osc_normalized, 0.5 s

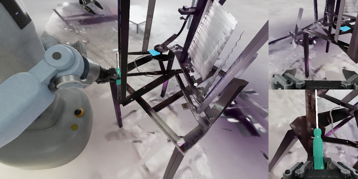R 417 -59 594, 40 55 -73, 89 -3 46, 19. L 306 430 719, 77 -33 -54, -38 -93 3, 98. Camera 461 -521 1026, 5 67 -74, 100 -7 0

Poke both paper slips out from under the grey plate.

[-0.022, 0.013, 0.033, 0.148, 0.074, -0.050, 1.00, 0.027, -0.164, -0.021, -0.087, -0.021, -0.018, -0.75]
